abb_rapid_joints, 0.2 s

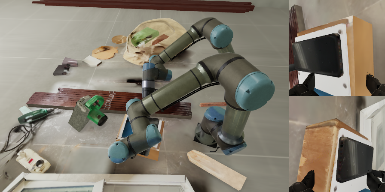R joints 130 -51 86 -147 -44 29, 362 416 139, -28 72 -64, -23 60 77, 87. L joints 129 -76 105 -94 -121 44, 344 587 146, 3 -62 -79, -4 79 -62, 88. Camera 140 1005 970, 27 -64 -72, -92 -39 0
T_ROB_R: MoveAbsJ [129.7,-50.7,86.5,-147.2,-43.9,28.8], vmax, fine, tool0;
T_ROB_R: g_MoveTo 87.4;
T_ROB_L: MoveAbsJ [128.6,-75.7,104.6,-94.3,-120.6,43.5], vmax, fine, tool0;
T_ROB_L: g_MoveTo 87.6;

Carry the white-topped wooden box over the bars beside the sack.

T_ROB_R: MoveAbsJ [129.9,-49.8,86.3,-148.1,-44.1,29.0], vmax, fine, tool0;
T_ROB_L: MoveAbsJ [128.3,-75.4,105.5,-95.2,-121.0,43.5], vmax, fine, tool0;
